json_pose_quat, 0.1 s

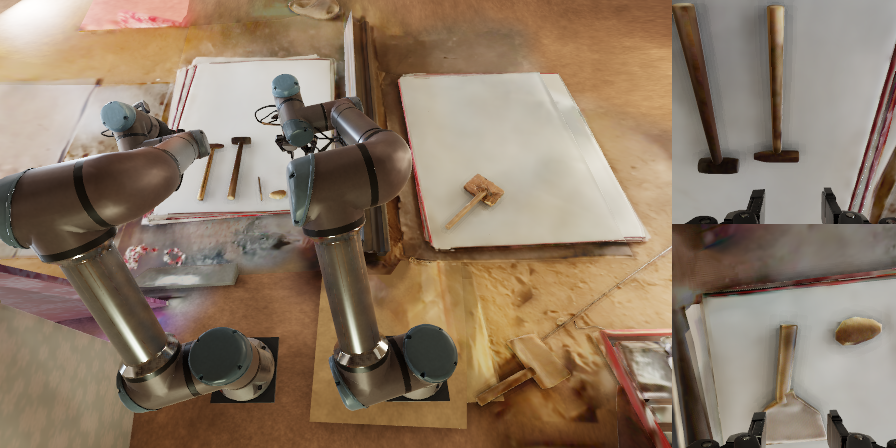R 688 102 149, 8 -1 -100, 10 100 0, 46. L 712 516 218, 56 0 -83, 0 100 0, 42. Camera -133 -41 1069, 51 2 -86, -1 -100 -2
{"right": {"position": [0.688, 0.102, 0.149], "rotation": [0.041, 0.048, 0.998, -0.003], "gripper": 0.046}, "left": {"position": [0.712, 0.516, 0.218], "rotation": [0.294, -0.001, 0.956, -0.001], "gripper": 0.042}}

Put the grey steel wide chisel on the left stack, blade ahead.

{"right": {"position": [0.678, 0.116, 0.234], "rotation": [0.120, 0.005, 0.993, 0.001]}, "left": {"position": [0.712, 0.516, 0.219]}}
